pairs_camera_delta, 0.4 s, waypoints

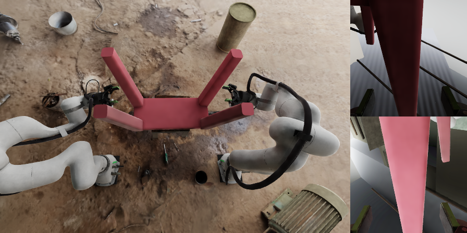R 307 -146 890, -94 -12 -31, 2 91 -41, 91. L -344 -135 857, 96 -16 -25, -6 -92 38, 91. Camera 1175, 4 -31 -95

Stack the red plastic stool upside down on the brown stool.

R: position x=+0 y=+6 z=+7 rotation rx=+1.6 ry=+0.1 rz=-1.2 | L: position x=+1 y=+6 z=+0 rotation rx=-0.5 ry=+0.3 rz=+1.7 grip=-1
